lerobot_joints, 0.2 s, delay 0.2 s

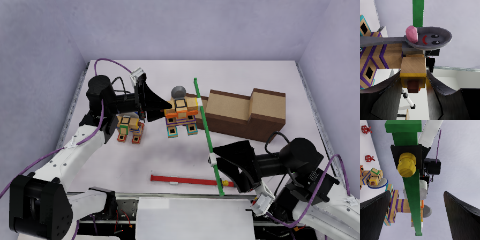R joints 48 31 28 6 -52 -88, 85 -48 306, -16 99 3, -1 -3 100, 79. L joints -13 70 46 21 69 -87, 241 82 309, 17 -99 -2, 0 -2 100, 31. Camera -110 32 836, 51 2 -86, 1 -100 -2
{"right_j1.pos": 47.6, "right_j2.pos": 30.6, "right_j3.pos": 27.7, "right_j4.pos": 6.0, "right_j5.pos": -52.0, "right_j6.pos": -88.2, "right_grip.pos": 96, "left_j1.pos": -12.5, "left_j2.pos": 70.0, "left_j3.pos": 45.5, "left_j4.pos": 21.3, "left_j5.pos": 68.6, "left_j6.pos": -86.8, "left_grip.pos": 38}

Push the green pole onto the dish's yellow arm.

{"right_j1.pos": 47.7, "right_j2.pos": 30.6, "right_j3.pos": 27.7, "right_j4.pos": 6.1, "right_j5.pos": -51.9, "right_j6.pos": -88.2, "right_grip.pos": 47, "left_j1.pos": -12.5, "left_j2.pos": 70.0, "left_j3.pos": 45.5, "left_j4.pos": 21.3, "left_j5.pos": 68.6, "left_j6.pos": -86.8, "left_grip.pos": 0}
